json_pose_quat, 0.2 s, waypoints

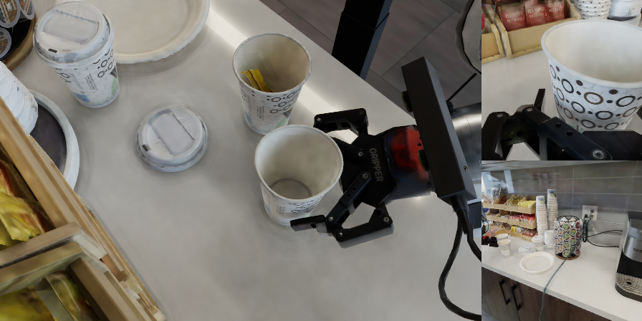R 712 219 51, 66 -68 -33, -71 -70 1, 88. Camera 914 318 553, -35 -29 -89, -63 77 0
{"arm": {"position": [0.712, 0.219, 0.051], "rotation": [0.227, 0.752, -0.312, 0.534], "gripper": 0.088}}

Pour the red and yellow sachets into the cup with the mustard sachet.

{"arm": {"position": [0.658, 0.265, 0.067], "rotation": [0.225, 0.755, -0.311, 0.532]}}
